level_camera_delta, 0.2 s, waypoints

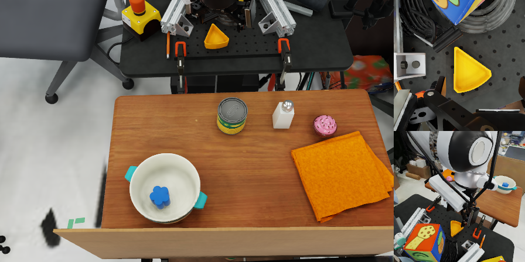R 50 581 589, 10 97 24, 95 -1 -32, 89. Camera 645, -1 89 46, 100 2 0

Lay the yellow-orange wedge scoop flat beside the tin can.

R496498505499501502499
